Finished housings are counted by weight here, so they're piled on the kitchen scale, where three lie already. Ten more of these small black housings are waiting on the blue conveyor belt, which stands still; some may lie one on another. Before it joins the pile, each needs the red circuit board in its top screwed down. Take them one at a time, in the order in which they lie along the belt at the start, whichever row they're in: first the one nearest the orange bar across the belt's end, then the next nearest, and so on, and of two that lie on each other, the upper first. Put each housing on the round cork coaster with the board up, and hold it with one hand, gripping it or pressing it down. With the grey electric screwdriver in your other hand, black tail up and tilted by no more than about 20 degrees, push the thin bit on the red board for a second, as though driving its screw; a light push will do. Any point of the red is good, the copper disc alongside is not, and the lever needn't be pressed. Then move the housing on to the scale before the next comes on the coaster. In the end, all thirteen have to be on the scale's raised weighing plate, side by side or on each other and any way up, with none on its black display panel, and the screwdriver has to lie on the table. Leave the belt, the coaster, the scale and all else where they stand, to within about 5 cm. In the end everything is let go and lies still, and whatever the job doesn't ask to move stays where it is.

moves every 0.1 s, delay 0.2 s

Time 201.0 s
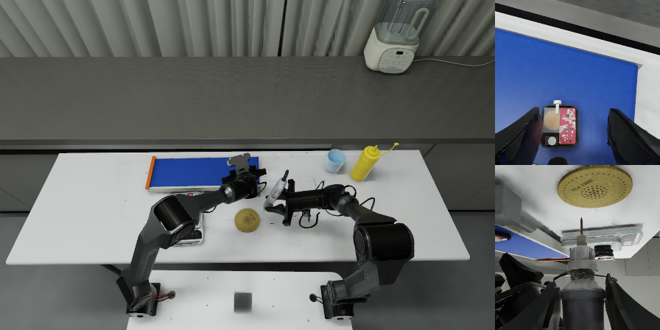C556 R517702348416552515483500402033 L497711388489570570597492523050

L486468503507496504500
L487468503507497504500
L488471502507498503500
L492477502506499502500
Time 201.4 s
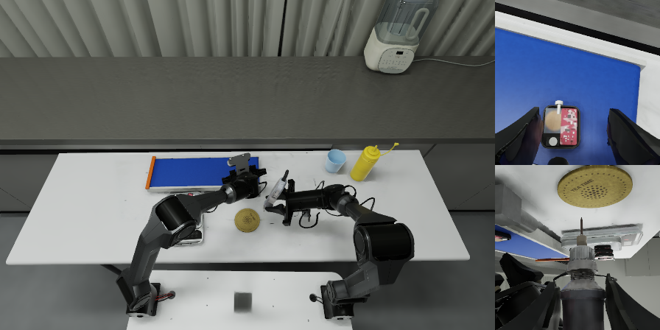C556 R517702348416552515483500402033 L495709388486569571597494525050

L495487501503499501500
L496497500
L498502499
L499502499
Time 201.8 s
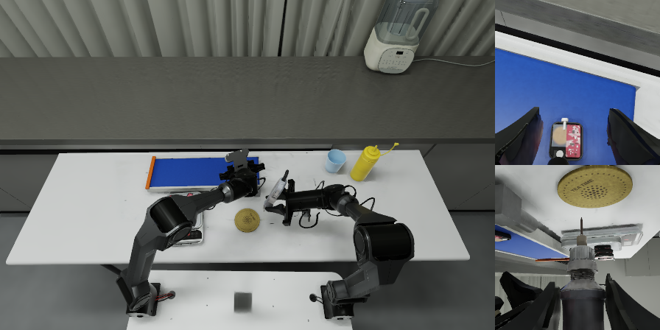C556 R517702348416552515483500402033 L494703389485565574596493526050

L499502500
hold
hold
hold
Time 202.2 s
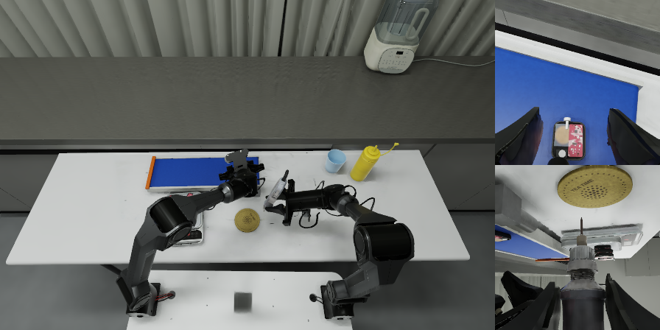C556 R517702348416552515483500402033 L494703389484565574596494526050

L500514500498500502500
L500528500496500504500
L500540500495499506500
L500547500494499507500
L501540500495499506500
L502529500497499504500
L502519501498500502500
